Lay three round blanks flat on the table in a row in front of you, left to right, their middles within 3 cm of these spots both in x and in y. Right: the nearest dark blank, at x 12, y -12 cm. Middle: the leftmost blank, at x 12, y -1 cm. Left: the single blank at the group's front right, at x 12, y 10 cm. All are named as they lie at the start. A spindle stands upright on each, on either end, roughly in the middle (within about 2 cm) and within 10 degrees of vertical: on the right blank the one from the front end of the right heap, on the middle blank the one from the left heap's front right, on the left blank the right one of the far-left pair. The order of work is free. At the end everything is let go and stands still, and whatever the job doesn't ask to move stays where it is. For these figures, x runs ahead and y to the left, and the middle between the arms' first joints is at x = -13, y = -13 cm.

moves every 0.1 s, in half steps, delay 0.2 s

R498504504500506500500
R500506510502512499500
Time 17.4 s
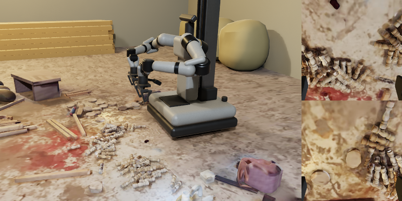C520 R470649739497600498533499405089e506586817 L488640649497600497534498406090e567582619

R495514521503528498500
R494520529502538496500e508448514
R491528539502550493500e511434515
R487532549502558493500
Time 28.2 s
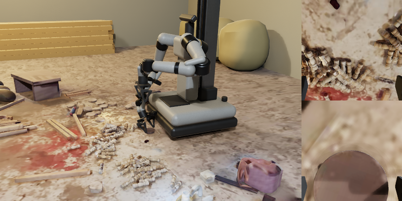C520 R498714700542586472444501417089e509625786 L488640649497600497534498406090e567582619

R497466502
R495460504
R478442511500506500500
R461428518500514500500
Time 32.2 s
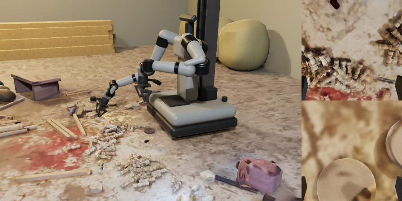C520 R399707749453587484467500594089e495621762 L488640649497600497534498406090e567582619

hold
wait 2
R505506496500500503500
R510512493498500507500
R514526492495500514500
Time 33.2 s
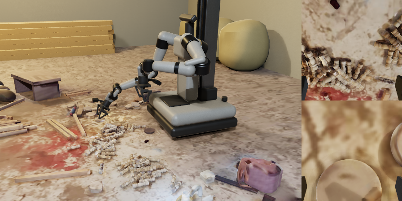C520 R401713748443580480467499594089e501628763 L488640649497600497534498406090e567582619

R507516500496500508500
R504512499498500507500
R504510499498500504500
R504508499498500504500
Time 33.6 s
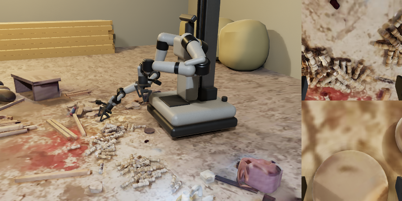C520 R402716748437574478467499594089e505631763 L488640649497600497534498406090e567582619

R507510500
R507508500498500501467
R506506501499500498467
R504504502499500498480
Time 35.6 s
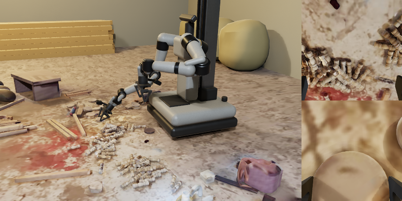C520 R403716748438575478468501595072e506631763 L488640649497600497534498406090e567582619

R475422496507498485490
R505406469506478488490
R540402446507458490490
R583438434504446495490
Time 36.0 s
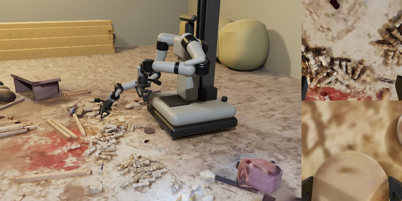C520 R404704745448583479464501593072e508632768 L488640649497600497534498406090e567582619

R608472441503442498490
R620486440500440500490
R612478433498438504490
R608476431496438505490
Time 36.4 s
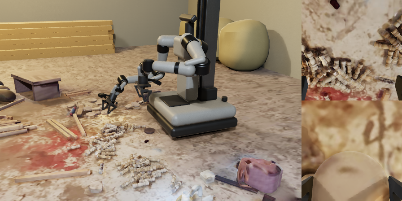C520 R424696730463585462431502572072e515633782 L488640649497600497534498406090e567582619

R607476429496436505490
R606478428494436505490
R606482428495436504490
R606488428495436504490
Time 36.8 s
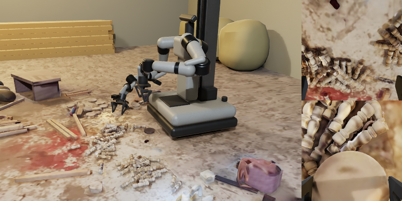C520 R446692715481582445406502535072e518629794 L488640649497600497534498406090e567582619

R603488427494436505490
R599490425492436503490
R602494423492436503490
R601502424494438502490
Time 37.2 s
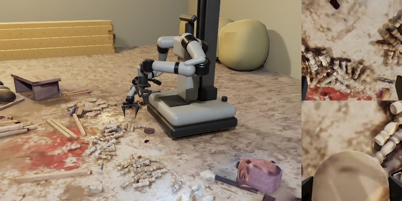C520 R470692699508579439401502490072e516625796 L488640649497600497534498406090e567582619

R603502420493436500490
R602504416492436499490
R599510418492438499490
R590532427493446498490
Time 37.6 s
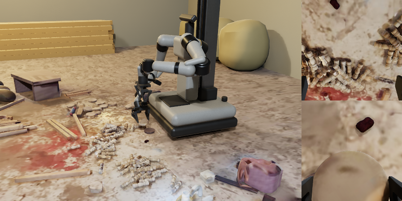C520 R493696685535576446415502448072e512626788 L488640649497600497534498406090e567582619

R582550433492452496490
R547558459493470498490e511528427
R521552475496484498490
R508540487497494500490
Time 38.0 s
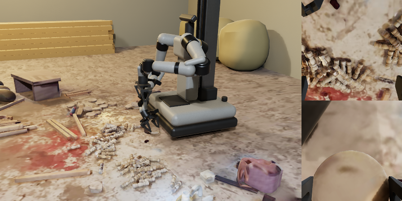C520 R509706673553573457435502424072e512631774 L488640649497600497534498406090e567582619

R504532492499496498490
R501516492
R499510491
R497504492
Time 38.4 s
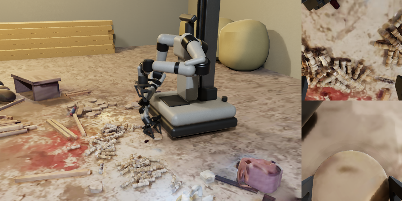C520 R511714672556572458438503422072e513634767 L488640649497600497534498406090e567582619

R496504495
R495500496497498502518
R495496496497498502518
R495496496498498501515
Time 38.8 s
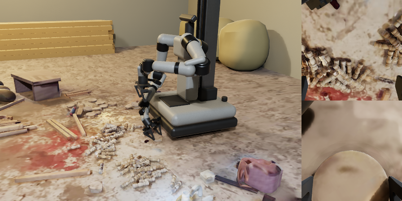C520 R511715672556572458438502421075e514634766 L488640649497600497534498406090e567582619

R493496498
R494496499
R496498501
hold
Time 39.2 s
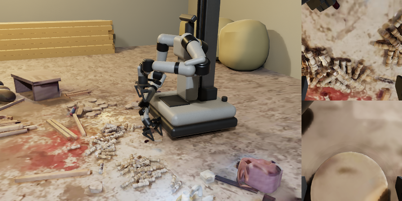C520 R511715671556571458438502421089e514634765 L488640649497600497534498406090e567582619

hold
hold
hold
hold
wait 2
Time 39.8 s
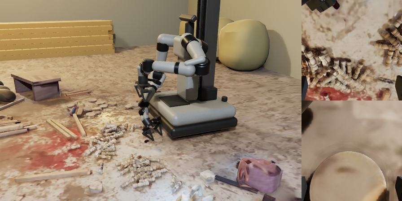C520 R511715671556571458439501421089e513634766 L488640649497600497534498406090e567582619

R501496502
R500490503
R500480503
R495472504
R499466508
R503458508
R488440524501504502500
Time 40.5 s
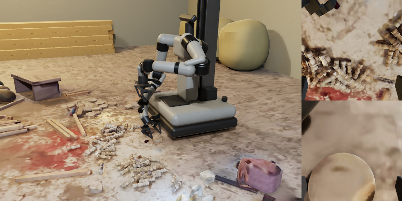C520 R509709671555571456438500421089e512632769 L488640649497600497534498406090e567582619

R472428540501510502500
R444444576504522502500
R427466600507532502500
R412486616510540503500
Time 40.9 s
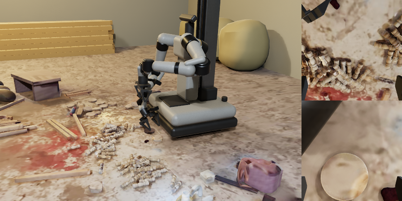C520 R504695676552571452433498425089e511628780 L488640649497600497534498406090e567582619

R422494617508540501500
R428498612507538500500
R427498613507538500500
R424498613507540500500e520460565
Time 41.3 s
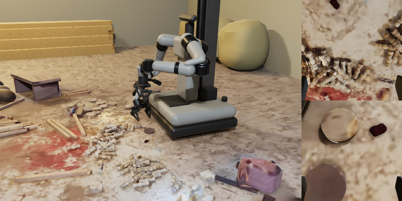C520 R485692698535574443415499447089e511619798 L488640649497600497534498406090e567582619

R425498611507540500500e520460557
R431504612507540500500
R432504614507542500500
R433504618509546499500
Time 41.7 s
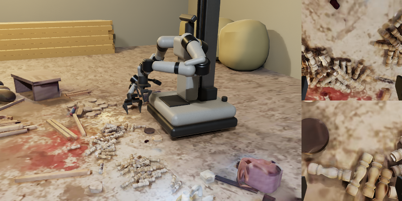C520 R467690720516577438404499474089e514611810 L488640649497600497534498406090e567582619

R434506620508550497500
R442512624508556497500
R443516628509560496500
R451522633510562493500
